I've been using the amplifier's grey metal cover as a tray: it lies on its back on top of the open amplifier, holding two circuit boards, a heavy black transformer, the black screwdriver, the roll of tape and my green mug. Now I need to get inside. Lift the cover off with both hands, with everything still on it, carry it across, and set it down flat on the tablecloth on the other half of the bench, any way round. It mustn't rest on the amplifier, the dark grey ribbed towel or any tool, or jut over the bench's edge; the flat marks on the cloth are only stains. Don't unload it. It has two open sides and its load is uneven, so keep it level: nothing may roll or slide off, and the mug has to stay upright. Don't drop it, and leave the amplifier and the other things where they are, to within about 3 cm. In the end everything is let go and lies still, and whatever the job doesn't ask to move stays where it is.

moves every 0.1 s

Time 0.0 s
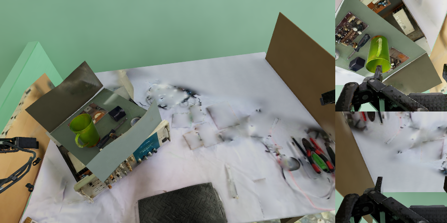C550 R606620349497587549400501492087e601576198 L387622326496588548400501491088e409579177

R495500505500501500500 L498500504500501500500
R491500511499502500500 L497500508500502499500
R476501524498504501500 L492501519499505498500
R465501534497506502500 L490501528498507497500
R450502539496508502500 L486502536498508496500
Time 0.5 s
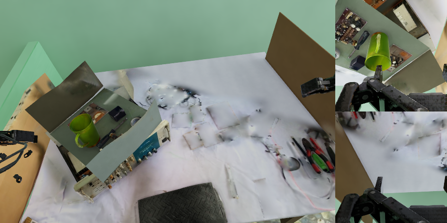C550 R595621359499589546400499499087e599568208 L383622334502588547400503498088e404572186

R444502538496510501500 L484502539498509496500
R438502533496510501500 L482503539498510496500
R437503529496510501500 L482504540497510496500
R436505523495510502500 L483505540497510495500
R434505519495510502500 L482505539498510495500
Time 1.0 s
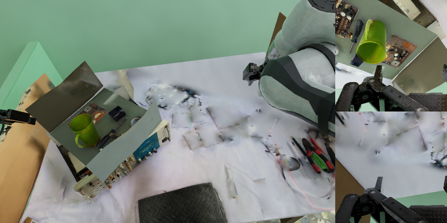C550 R561623372504592539402497517087e591556232 L373625353516590541402511515088e392558211

R433506514495510501493 L481505538498510495493
R433507511496510501493 L482506538498510496493
R432508508496510501488 L483508539497510496489
R432508506496509501495 L482508539497510496495
R432508503495509501489 L481509539498510496489
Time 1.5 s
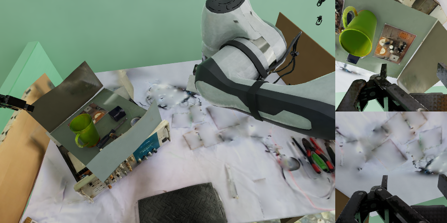C550 R525627375507595531406496534074e586553256 L363630372529590534407519531074e392554242

R432509502496510501494 L481509539498510496494
R433510500496510501488 L483511539498510495489
R431512497496510501492 L483510540498510496494
R432512495495510501488 L483511539498510496489
R432513494496510501494 L483510536498510495494
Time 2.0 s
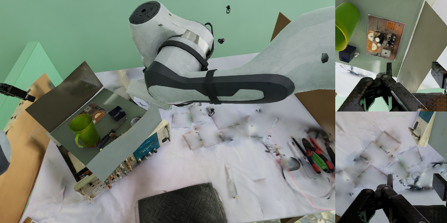C550 R489634372509597521414497551058e582560289 L354637391541588524415526546059e404565284

R435513492496510501489 L485511534498510495490
R438514491497509501494 L487515535497509496494
R450514493497507501493 L493515530498508497493
R460514495497506501500 L496512524499506497500
R477510498498505500500 L499507514499504498500
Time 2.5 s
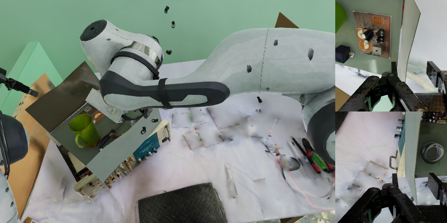C550 R463642367509599514422498563048e565575304 L349644405549586516424533556048e391583302

R486507499 L501505508499503499500
R495503500 L502502503
L501500502
L500500500
hold
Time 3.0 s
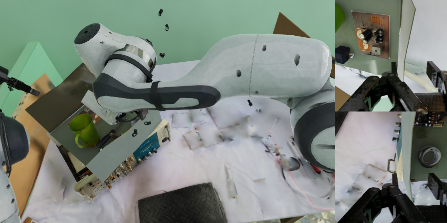C550 R460644367510599514423499564048e562578305 L349645406549586514425533558048e389586303

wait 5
R500505501 L504504500500499500500
R501510501 L507507500
R502520502 L512515501501499501500
R503525504500499501500 L514519501502499502500
R504528504 L513522501
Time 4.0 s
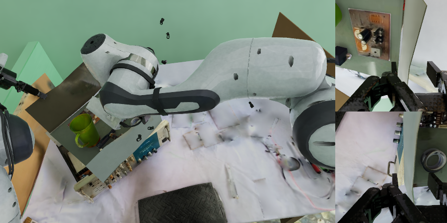C550 R461652368510599513422499563048e562579306 L354652407549586516424532557048e393584303

R503526504 L512521501
R502520503 L508516502
R501515502 L506512502
R501508501500500500460 L503507501500500500460
R501504501500500500460 L501504500500500500460
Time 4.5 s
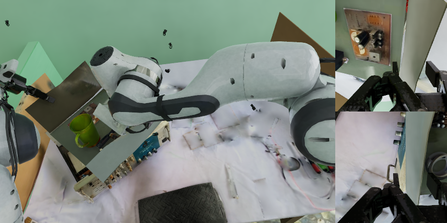C550 R462660369510599513422499562041e563580308 L358658408549586516424532557040e397583303

R500501501501500500460 L500501501500500501460
R500500501501501500464 L500500501500500501464
R500501500500501500474 L500501500500500500474
R500501500500500500485 L499501499500500500484
R502501499500500500493 L498501500500500501493
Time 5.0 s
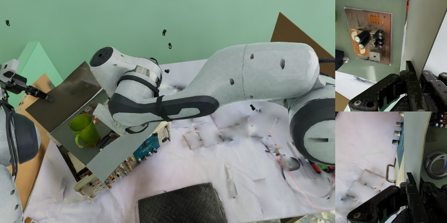C550 R462660369509599514422499563007e563580308 L358658408549586516424533557005e397583303

R502501499500500500493 L498501500500499501495
R502499499500500500493 L498500500500499501495
R502498499 L498498500500500501495
R502492499 L498492500
R502486499 L498486500
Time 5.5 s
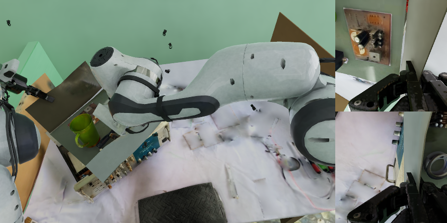C550 R462660369509599514422498563007e563579308 L358658408548586515424532557004e397583303

R502477499 L498478500
R502470501 L498470501
R502470501 L498470501
R502475500 L498474500
R503483501 L498482501
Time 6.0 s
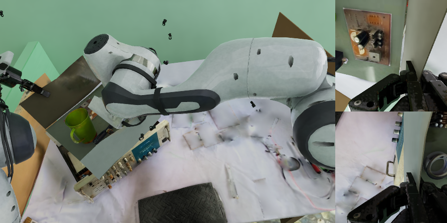C550 R461651369509599513422498563007e562578306 L358649408548587515424532557004e396582302

R503486501 L499485501
R503489501 L499489501
R503491500 L499490500
R503492500 L498491500
R503492501 L498491500
R503492501 L499491501
R503492501 L499491501
R503492501 L499491501
R503492501 L499491501
R503492501 L499491501
R503492501 L498491501
R503492501 L498490500
R503492501 L498490500
R503492501 L498490500
R506492501 L502491501
R509492502 L504491500501499499496
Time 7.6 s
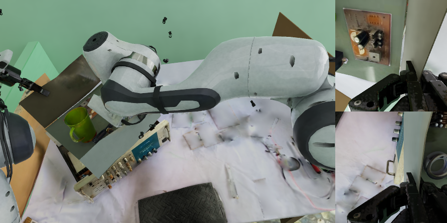C550 R462650369509599513422499563007e563577305 L359648408548587515424532557004e396581301

R519492504500499499493 L513491500
R525492506 L518490500501497500496
R535493508500498500493 L528490500501497500496
R540493509501497500493 L532490499501497500496
R547493510501497501493 L539491498501496499496
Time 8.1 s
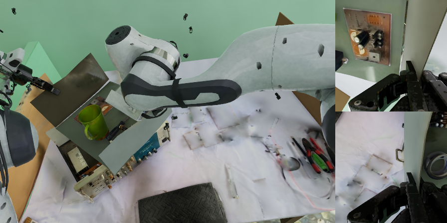C550 R477650373509599513420499560007e572570302 L372648408547587517422532554004e403575297

R552493511501497500493 L543491498501496500496
R555494512500496500493 L547491498501495500496
R555494512500496500493 L547491499501496500496
R554493512501496501493 L546492499501496500496
R554493512501496501493 L546491499501496499496
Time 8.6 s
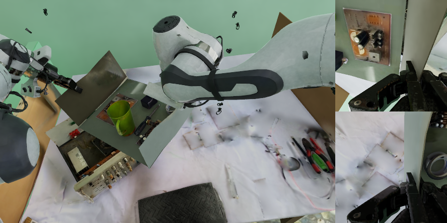C550 R504650380508599513416499554007e585560292 L397648408546587519419532548004e413567287

R555493513501496500493 L547491498501495500496
R554493515501497500493 L546492499501495500496
R554493515501497500493 L546491499501495500496
R554493515501496500493 L547492499501496499496
R554492515501496500493 L547491499501496499496
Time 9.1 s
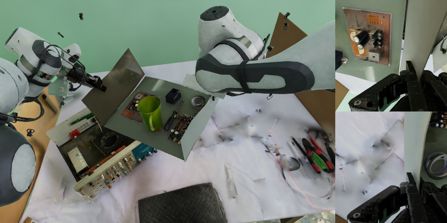C550 R532650387507599513412500548007e590555281 L423648408544587523415532542004e418562279

R554493515502496501493 L547491500501496500496
R554493515502496501493 L547491500501495500496
R554493516501496500493 L548491499501495500496
R554492516501496499493 L548492499501495499496
R554492517501496500493 L548491500501496499496
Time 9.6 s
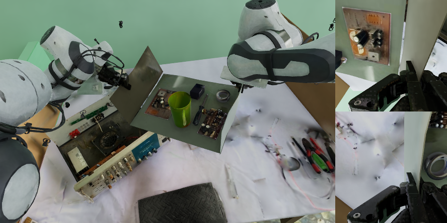C550 R560650395505599513409500542007e593553277 L450648408542587526412531536004e423561275

R554492516502496500493 L549491500500496499496
R554492516502496500493 L549491500500496500496
R554492517502496500493 L549491501500496500496
R554491518502496500493 L549492501501496500496
R554492519501496500493 L550492501501495499496
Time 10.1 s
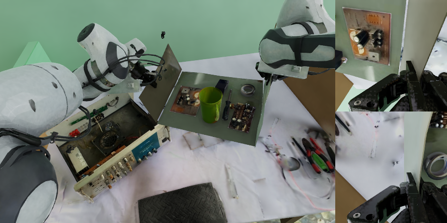C550 R587650402504599513406499535007e598554278 L477647407540587528410531530004e431563275

R554492520501496500493 L550492501501495499496
R553492519501496500493 L549492501500496500496
R552492517502496500493 L548491501500496500496
R544496516502497500493 L541496502500497499496
R538500515502497499493 L535502502501497499496
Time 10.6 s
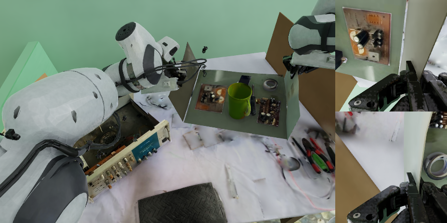C550 R612652409502599513404498529007e604556285 L501649407538587531408531524004e440568277

R529509513 L525510502
R526514512502498499493 L523514501501498499496
R521523510 L517522501
R517529509 L513528502500498499496
R510536507 L507535503
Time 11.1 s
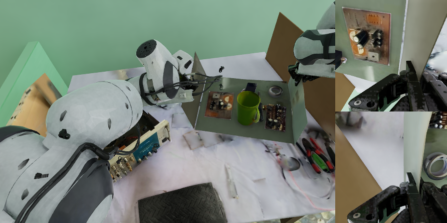C550 R621667412501599512404498527007e609559293 L511664407536588532407531521004e447574281

R506538506 L503538503
R504534506 L500535503
R504529507 L500530502
R505520507 L502521502
R505516506 L502517503
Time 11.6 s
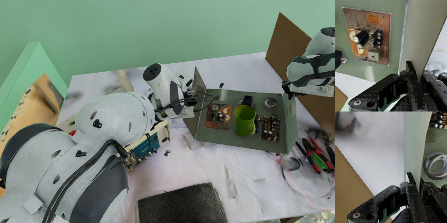C550 R621687412502599513404498527007e613564301 L511684407536588532407531520004e451581287

R505511506 L501512503
R504508506 L501509503
R505504506 L501505503
R505502506 L501503503
R504500506 L501501503
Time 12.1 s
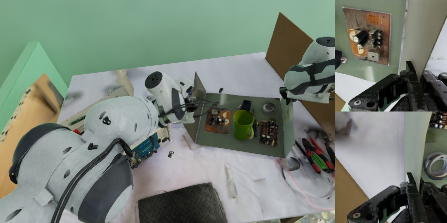C550 R621695412502599513404498527007e614567304 L511692407536588532407531520004e452585289

R504499507 L501499503
R504498506 L501498503
R505497506 L501497502
R504497506 L501498502
R504497506 L500500502
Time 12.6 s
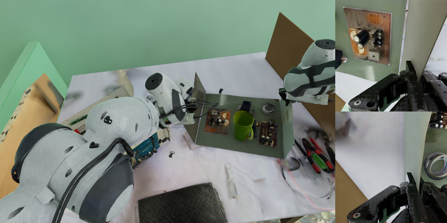C550 R622697412502599513404498527007e614568305 L511693407536587532407531521004e452585290

R504497506 L500501502
R504498505 L500501502
R504498505
R504498505 L500502501
R504498505501499499540 L500501501500500500540
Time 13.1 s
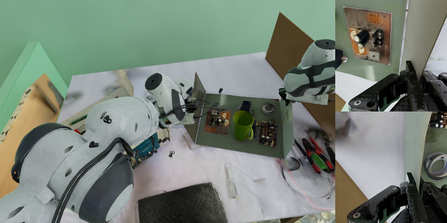C550 R622697412502599513404498527007e614568306 L511693407537587532407531521005e452585290

R504498505501499499540 L500501501500500500540
R503498504501500500540 L500501500500500500540
R497501500500500501530 L503499498500501499532
R496501500500500501521 L503498498500500499524
R499500499500500500512 L500499499500500500514
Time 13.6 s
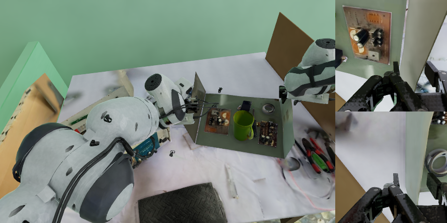C550 R623696413503599514404499527047e614568306 L511693408537587533408532521046e452586290

L500499499500500500505
hold
hold
R499494499 L498495498
R499488498 L495490496
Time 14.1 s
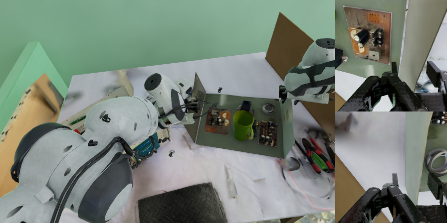C550 R623695413503599515404499527048e614567304 L511692407537587532408532521048e450584289

R499472495 L489476491
R499461493 L484466487
R498453492 L481459484
R497454492 L481459483
R498465493 L485469487
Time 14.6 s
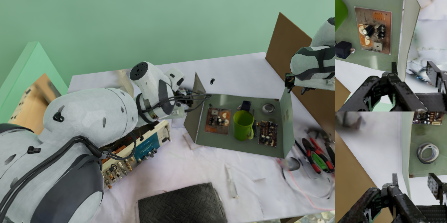C550 R622674410503599515404499527048e610560294 L503673401538587533408532521048e443572281

R500474495 L489478490
R500489498 L494492496
R500497500 L498499499
hold
hold
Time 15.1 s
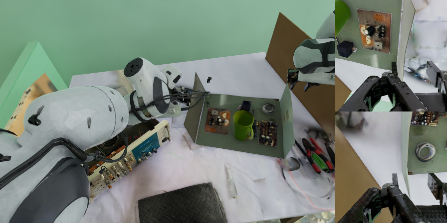C550 R622669409503599514404499527048e608558291 L501669399537587532408532521048e440568278

hold
hold
hold
hold
hold
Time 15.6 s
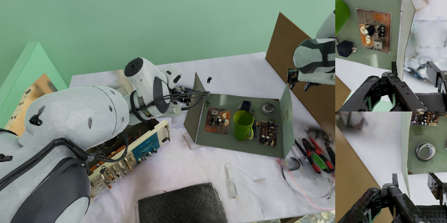C550 R622669410503599514404499527048e608558291 L501670399537587533408532521048e441568278

hold
hold
hold
hold
hold
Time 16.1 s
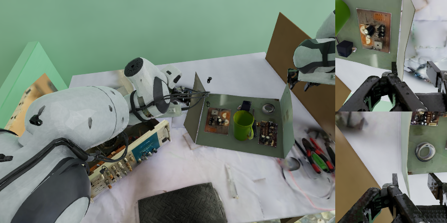C550 R622669409503599514404499527048e608558291 L501670399537587533408532521048e441568278

done
